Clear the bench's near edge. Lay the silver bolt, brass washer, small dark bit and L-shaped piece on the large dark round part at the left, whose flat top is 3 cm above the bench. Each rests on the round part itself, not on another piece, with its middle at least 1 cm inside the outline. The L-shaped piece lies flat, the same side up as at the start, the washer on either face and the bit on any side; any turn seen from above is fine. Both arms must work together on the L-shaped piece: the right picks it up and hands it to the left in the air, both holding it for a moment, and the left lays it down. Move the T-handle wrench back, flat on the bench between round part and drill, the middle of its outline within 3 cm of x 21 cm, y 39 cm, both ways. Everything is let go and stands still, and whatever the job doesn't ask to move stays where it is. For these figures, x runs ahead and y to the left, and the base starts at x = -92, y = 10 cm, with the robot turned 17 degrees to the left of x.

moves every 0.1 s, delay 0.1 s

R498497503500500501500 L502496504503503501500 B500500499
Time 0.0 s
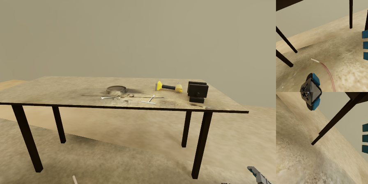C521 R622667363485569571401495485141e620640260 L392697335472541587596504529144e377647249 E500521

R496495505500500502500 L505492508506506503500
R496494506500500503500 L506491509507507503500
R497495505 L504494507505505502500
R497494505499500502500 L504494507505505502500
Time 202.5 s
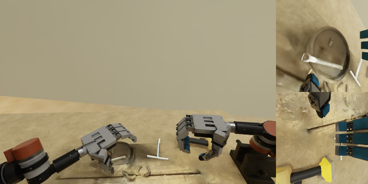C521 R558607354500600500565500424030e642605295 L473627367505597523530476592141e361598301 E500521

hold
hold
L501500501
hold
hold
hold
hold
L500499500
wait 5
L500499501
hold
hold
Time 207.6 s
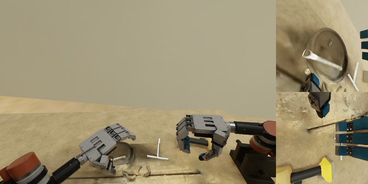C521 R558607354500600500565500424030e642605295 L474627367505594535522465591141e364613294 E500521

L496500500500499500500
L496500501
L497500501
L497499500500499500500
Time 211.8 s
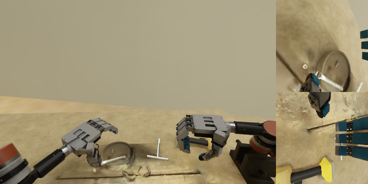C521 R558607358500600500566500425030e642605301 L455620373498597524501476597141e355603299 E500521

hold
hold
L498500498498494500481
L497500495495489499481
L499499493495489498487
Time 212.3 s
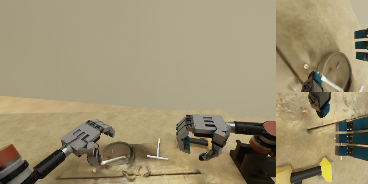C521 R558607358500600500566500425030e642605301 L454621372498598520494480598119e356602301 E500521

L497497495497489500486
L498499494496488499479
L498500494496488499485
L499502493496489499478
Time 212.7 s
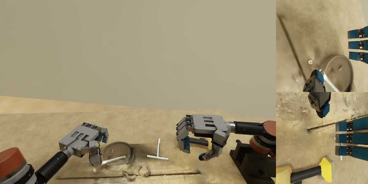C521 R558607354500600500565500424030e642605295 L453621366497599513476487596087e363593304 E500521

L499502493496489498486
L499505494496489498479
L499506495496490499486
L500505495497493499500
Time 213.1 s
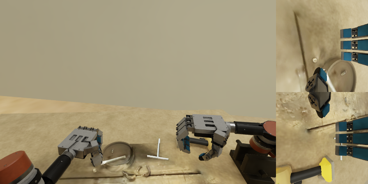C521 R558607358500600500566500425030e642605301 L451623368497600506459493591051e372594310 E500521

L500504497498495499486
L499505497498495499484
L499505497498495499500
L499505497498495499500
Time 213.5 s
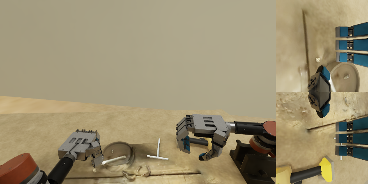C521 R558607358500600500566500425030e642605301 L451625366498600503451497587029e377596310 E500521

L499504498498496499500
L500502499
L500502499499498500500
L500503499
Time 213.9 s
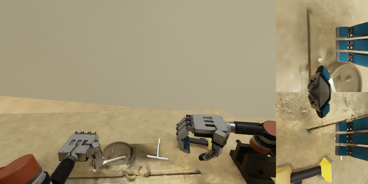C521 R558607358500600500566500425030e642605301 L450626365499600500447499585030e379597310 E500521

L500503499499498500500
L499503499499497500500
L500503499
L500503499500499499500
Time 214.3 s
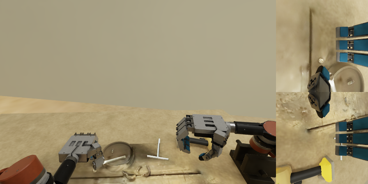C521 R558607358500600500566500425030e642605301 L450628365499600499444500583030e381598310 E500521

L500502499499499499500
L500502499499498500500
L500502499
L500502499
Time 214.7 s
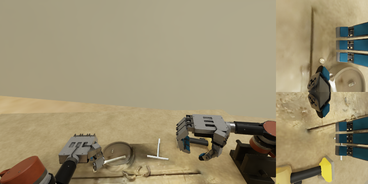C521 R558607358500600500566500425030e642605301 L450629365500600498442501582030e382599309 E500521

L499502500499499500500
L499502499
L500502499500498500500
L500502499
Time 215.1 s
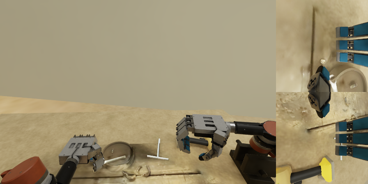C521 R558607358500600500566500425030e642605301 L450630364499600498441502581030e383599309 E500521

L500502499499499499500
L500502500
Le502496502
Le502495502
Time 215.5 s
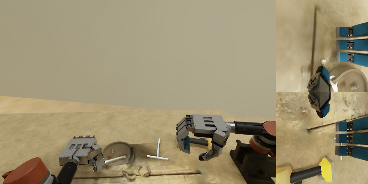C521 R558607358500600500566500425030e642605301 L450631364500600497440503580030e384600309 E500521

hold
hold
hold
L500502499500499500491
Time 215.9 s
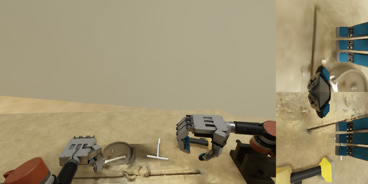C521 R558607358500600500566500425030e642605301 L450631364500600497440503580030e384599309 E500521

L500504499500499500491
L500505499
L499504499
L499503499
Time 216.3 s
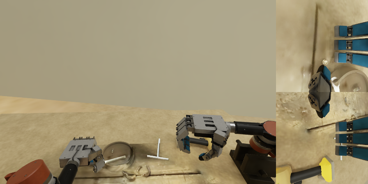C521 R558607358500600500566500425030e642605301 L450632364500600497439503579020e384600309 E500521

L500503500
L500503500
L500503499
L500502499
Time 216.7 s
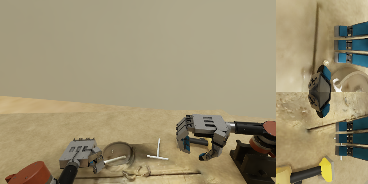C521 R558607358500600500566500425030e642605301 L450633364500600497439503579020e384600309 E500521

L500502500
L500502500
L500502500
L500502500500500500491e500495502
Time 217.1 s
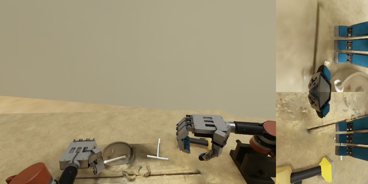C521 R558607358500600500566500425030e642605301 L450634364500600497439503579020e384601308 E500521

L500502500500500500491e500495502
L499501500
L499502500
hold
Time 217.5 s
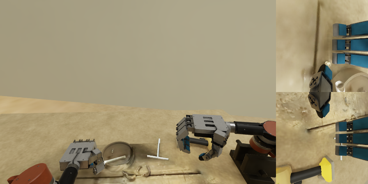C521 R558607358500600500566500425030e642605301 L449635364500600497439503579011e384600309 E500521

L500502500
L500502500
hold
hold
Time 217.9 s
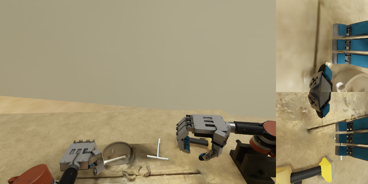C521 R558607358500600500566500425030e642605301 L449636364500600497439503579011e384601308 E500521

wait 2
L501500500501500501500
L502500500503500502500
L501501500
hold
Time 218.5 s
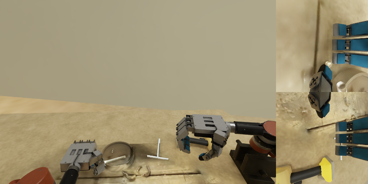C521 R558607358500600500566500425030e642605301 L450636364499600499439500579011e384601308 E500521

L500501500
hold
hold
hold
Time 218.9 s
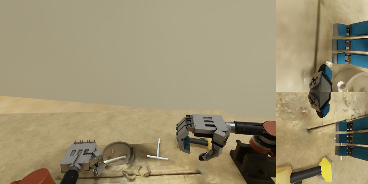C521 R558607358500600500566500425030e642605301 L450636364499600499439500579011e385601308 E500521

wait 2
L500499500499500500500
L499498500
L499499500
L499500500
hold
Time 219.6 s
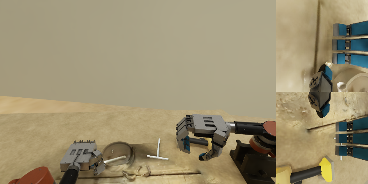C521 R558607358500600500566500425030e642605301 L450636364499600498439501579011e384601308 E500521

L500501499
hold
L501501499
hold
L500501499
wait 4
L500501500499500499500
L501501499
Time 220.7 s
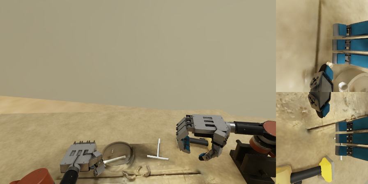C521 R558607358500600500566500425030e642605301 L450637363500600498439501579010e384601308 E500521

hold
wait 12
L500501500500500500496
hold
L500500499
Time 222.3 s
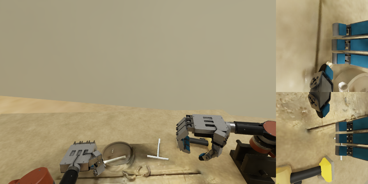C521 R558607354500600500565500424030e642605295 L450637359501600498440502580007e384602304 E500521

hold
L499499500
hold
hold
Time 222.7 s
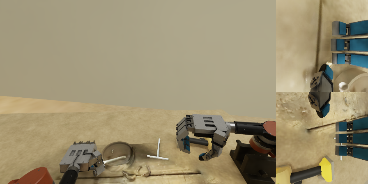C521 R558607358500600500566500425030e642605301 L450637363501600497439502579006e384601308 E500521

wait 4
L500498500
L500496500
L501497500
hold
hold
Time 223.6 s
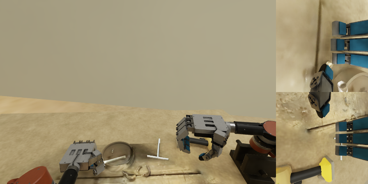C521 R558607358500600500566500425030e642605301 L450636363500600498439502579006e384601308 E500521

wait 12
L499496500
L498492500
L496488501
L495484502
